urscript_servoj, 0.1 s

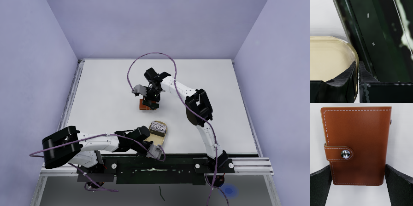R joints 37 134 114 -57 -20 -49, 363 22 46, -4 41 -91, 100 0 -4, 74. L joints -66 77 25 0 26 37, 64 24 23, -17 -68 -71, -94 34 -10, 3. Camera -164 13 953, 50 -1 -86, 0 -100 1
servoj([0.6518, 2.3364, 1.9876, -0.9869, -0.3496, -0.8530]) # right
rq_move(37) # right
servoj([-1.1496, 1.3443, 0.4416, -0.0017, 0.4476, 0.6410]) # left
rq_move(247) # left

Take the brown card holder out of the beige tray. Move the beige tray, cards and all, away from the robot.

servoj([0.5658, 1.9753, 1.5222, -0.7619, -0.2816, -0.6766]) # right
rq_move(157) # right
rq_move(255) # left
